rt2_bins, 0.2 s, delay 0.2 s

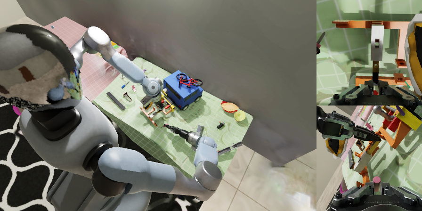R 426 -67 49, -8 95 -31, 53 -23 -82, 11. L 492 28 61, 24 -6 -97, 17 99 -2, 10. Camera -15 -393 1122, 41 36 -84, 67 -75 0

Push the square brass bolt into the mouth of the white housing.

0 128 128 128 128 128 128 255 127 128 127 128 128 128 255
